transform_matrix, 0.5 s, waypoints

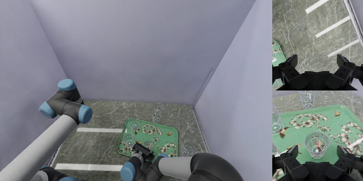R 262 -92 93, 65 -36 -67, -48 -88 2, 85. L 379 335 276, 0 0 -100, 48 88 0, 85. Camera -56 -27 980, 71 2 -71, 5 -100 1
right matrix: 0.592 -0.477 0.650 0.262 -0.308 -0.879 -0.364 -0.092 0.745 0.015 -0.667 0.093; gripper: 0.085
left matrix: -0.878 0.478 -0.002 0.379 0.478 0.878 0.000 0.335 0.001 -0.001 -1.000 0.276; gripper: 0.085

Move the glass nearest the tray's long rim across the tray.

right matrix: 0.585 -0.492 0.645 0.273 -0.325 -0.870 -0.370 -0.088 0.743 0.007 -0.669 0.105
left matrix: -0.878 0.478 -0.002 0.379 0.478 0.878 0.000 0.335 0.002 -0.001 -1.000 0.276
